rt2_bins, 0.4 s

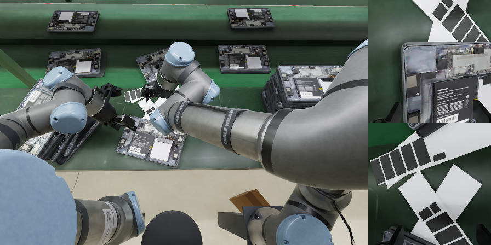R 489 99 75, 5 32 -95, -2 -95 -32, 88. L 370 215 64, -12 -40 -91, -25 -87 42, 88. Camera 79 4 767, 41 -2 -91, -2 -100 2

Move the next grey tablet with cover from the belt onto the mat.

0 218 114 125 126 131 159 0 128 128 128 128 128 128 0
